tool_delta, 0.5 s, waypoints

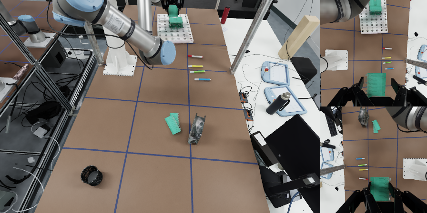R 89 506 1076, 12 99 5, -99 12 8, 60. L 95 497 1170, 11 99 -6, 99 -11 -8, 88. Camera 1004, 1 82 58, 100 -1 0

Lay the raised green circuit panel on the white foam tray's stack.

R500500500500500500466 L497500504500500501485
